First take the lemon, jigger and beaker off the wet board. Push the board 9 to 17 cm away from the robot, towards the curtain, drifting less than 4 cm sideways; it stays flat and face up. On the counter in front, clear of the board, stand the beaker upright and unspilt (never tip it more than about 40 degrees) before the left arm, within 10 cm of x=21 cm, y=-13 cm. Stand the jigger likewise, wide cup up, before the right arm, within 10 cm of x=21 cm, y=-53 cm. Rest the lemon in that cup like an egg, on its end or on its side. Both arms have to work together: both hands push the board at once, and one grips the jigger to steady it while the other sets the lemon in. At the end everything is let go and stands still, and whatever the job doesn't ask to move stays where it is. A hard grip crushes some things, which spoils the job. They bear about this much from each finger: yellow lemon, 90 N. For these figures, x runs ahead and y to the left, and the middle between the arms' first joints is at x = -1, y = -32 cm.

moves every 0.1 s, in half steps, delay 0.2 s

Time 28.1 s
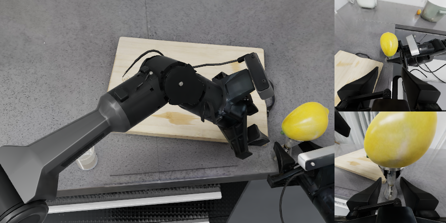C558 R562666332474529592596501527048 L539642327571570508515496401054

R503512426467488489494 L376596535514480539488
R489522427459478484490 L376598539508478541484
R480526430457470482492 L376598541506478541489
R463524442460460480493 L374600539500476542484
R452524453464454481500 L372600537498476542489
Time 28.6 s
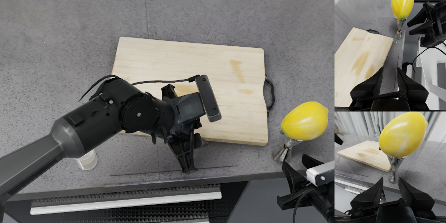C558 R563665320469544584594501534038 L514654329552582523524512404028

R441524465468450479495 L376596535494476542488
R435524468470448479500 L381594531490478539493
R428524471472450475495 L405580524489482533500
R424522473472450473500 L426570513489488529500
R416518472475450470494 L453554506490494523500
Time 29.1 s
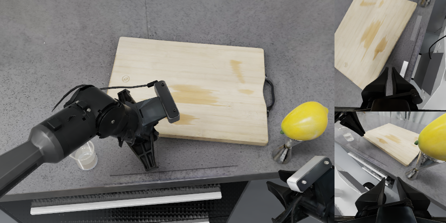C558 R551667312450564559577501564029 L491666335531590530538517409007

R408518470477450468495 L468546501492498519500
R413520486473464463491 L474542500492500517500
R423520509474480459493 L478542500492502517500
R457520552472508459491 L478540500492502517500
R489520579472528459494 L478540500492502517500
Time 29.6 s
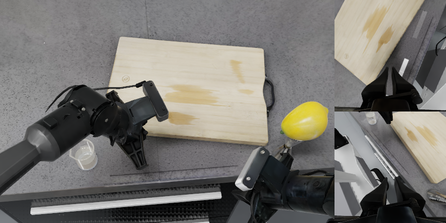C558 R532669309450581531553500585017 L486669337526592529541517410007

R516522592471540461495 L482538500493502515500
R528520591469542465500 L488530499495500510500
R532514565474532472500 L494516499497500506500
R533510539478524478500 L498506500
R532508507483512484500
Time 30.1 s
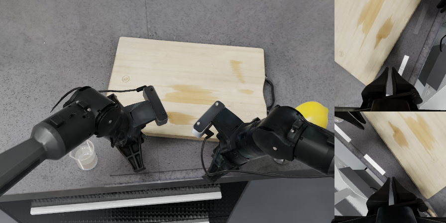C558 R525671328474593524569500573006 L484673336521594527539517410007

R529504489487506487500
R528502476491502489500
R528500474491502491500
R529500472491500491500
R529500472491500491500
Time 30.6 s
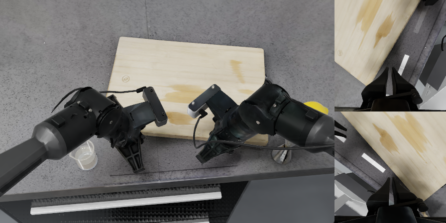C558 R526672335480596521574501567006 L484674336520594526540517410007

R524500476493500491500
R520498482494500495500
R513500487
R509502493
R505504494
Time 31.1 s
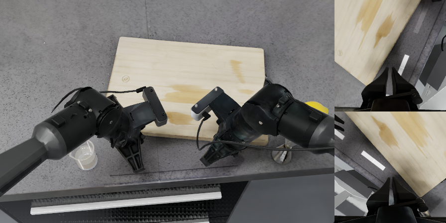C558 R529672332483597519574500567006 L484674336520594526540517410007

R500504496
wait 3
R498510504500502500500 L500508504
R497520508 L499518506
R497526512500504500500 L499526512500498500500
R496532518 L499534514
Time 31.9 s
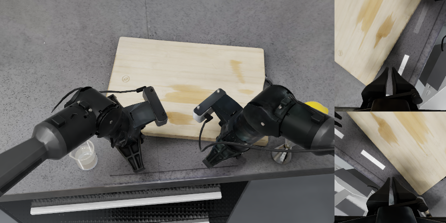C558 R530673331484597518574500567006 L484674337520594527540517410007

R496528526500508500500 L496528520500496500500
R493520530500508500500 L496520524500494500500
R492512539500510500500 L495512532500494498500
R492504547502512500500 L498504540502492498500
R488498563504514502500 L499498554504492498500
